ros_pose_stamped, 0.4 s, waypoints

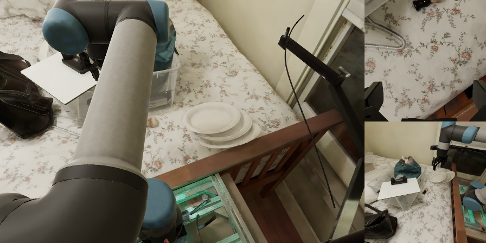R 354 4 392, 1 1 -100, -61 -79 -2, 85. Camera -200 -1 881, 55 -22 -80, -37 -93 0
pose: {position: {x: 0.3541, y: 0.0038, z: 0.3922}, orientation: {x: -0.947, y: 0.321, z: -0.003, w: 0.007}}
gripper: {position: 0.0849}

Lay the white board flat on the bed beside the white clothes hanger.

pose: {position: {x: 0.5124, y: 0.0300, z: 0.4015}, orientation: {x: -0.999, y: 0.048, z: 0.013, w: 0.013}}
